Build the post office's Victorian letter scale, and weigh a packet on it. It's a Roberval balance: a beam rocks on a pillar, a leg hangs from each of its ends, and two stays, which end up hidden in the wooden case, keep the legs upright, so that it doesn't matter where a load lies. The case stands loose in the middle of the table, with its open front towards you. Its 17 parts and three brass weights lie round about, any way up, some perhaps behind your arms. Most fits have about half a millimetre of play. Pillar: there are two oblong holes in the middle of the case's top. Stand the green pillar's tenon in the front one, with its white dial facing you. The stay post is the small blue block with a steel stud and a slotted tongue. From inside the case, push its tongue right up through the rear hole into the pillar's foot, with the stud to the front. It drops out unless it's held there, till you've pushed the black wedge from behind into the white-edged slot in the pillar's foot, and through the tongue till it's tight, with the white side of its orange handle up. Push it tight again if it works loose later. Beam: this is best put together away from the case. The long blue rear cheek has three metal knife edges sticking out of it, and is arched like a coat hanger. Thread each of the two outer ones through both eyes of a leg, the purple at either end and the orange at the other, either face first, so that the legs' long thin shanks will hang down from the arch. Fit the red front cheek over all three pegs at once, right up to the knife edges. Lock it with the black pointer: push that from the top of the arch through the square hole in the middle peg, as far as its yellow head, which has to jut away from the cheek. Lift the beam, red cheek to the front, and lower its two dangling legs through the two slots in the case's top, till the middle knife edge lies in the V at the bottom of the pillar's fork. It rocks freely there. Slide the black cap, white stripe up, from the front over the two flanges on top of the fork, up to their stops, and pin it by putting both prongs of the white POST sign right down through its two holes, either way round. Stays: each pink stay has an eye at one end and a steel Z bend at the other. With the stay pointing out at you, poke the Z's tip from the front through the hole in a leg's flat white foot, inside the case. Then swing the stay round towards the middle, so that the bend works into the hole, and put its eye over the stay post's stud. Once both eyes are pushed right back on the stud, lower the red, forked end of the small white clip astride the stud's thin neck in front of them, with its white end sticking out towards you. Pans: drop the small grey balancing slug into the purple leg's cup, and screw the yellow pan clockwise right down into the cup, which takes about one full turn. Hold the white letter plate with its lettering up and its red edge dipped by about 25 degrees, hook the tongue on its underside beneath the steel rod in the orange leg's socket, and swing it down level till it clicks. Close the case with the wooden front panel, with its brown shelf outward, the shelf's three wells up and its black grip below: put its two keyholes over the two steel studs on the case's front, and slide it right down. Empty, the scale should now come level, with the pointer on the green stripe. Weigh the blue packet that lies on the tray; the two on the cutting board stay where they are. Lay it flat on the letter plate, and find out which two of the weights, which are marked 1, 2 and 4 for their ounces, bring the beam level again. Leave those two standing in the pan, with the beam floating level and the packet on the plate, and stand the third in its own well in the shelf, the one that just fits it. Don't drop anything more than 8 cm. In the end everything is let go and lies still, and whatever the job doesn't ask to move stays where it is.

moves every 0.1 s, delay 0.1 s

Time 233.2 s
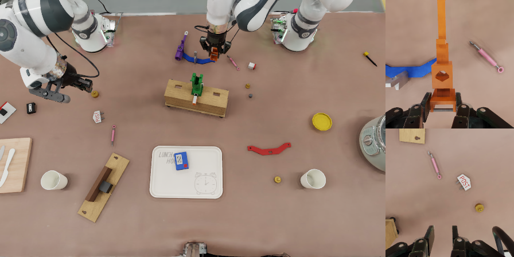C569 R399693365507599515403503525026e361591465 L522735429500600498597500475035e609594460

R461504498488482504500 L495507504
R466503499489485504500 L496506503
R471501500491488503500 L497504502
R474499500492491503500 L497502502
